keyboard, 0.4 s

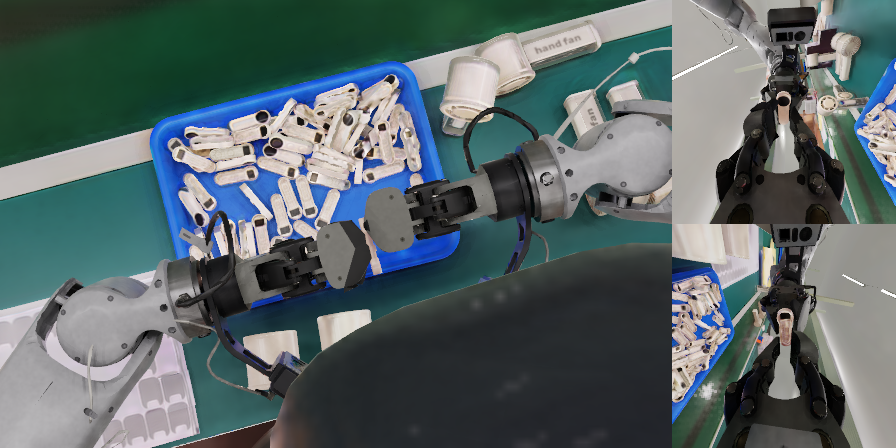R 35 780 130, -96 6 -26, -1 -98 -18, 14. L 20 785 108, 96 -6 27, 1 98 19, 15. Camera 1022, 0 99 17, 100 0 0

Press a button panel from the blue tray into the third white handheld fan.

R> z31 L> f1 x15
